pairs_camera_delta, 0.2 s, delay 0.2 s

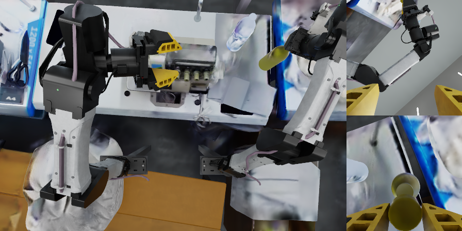R 405 -232 627, 17 -37 91, 93 36 -3, 30. L 2 -121 424, 95 -11 28, 11 -73 -67, 56. Camera 1166, -1 -7 -100

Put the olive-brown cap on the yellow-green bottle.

R: position x=+4 y=-10 z=+26 rotation rx=-0.3 ry=-0.2 rz=+0.2 grip=-30 | L: position x=+0 y=+0 z=+0 grip=+1
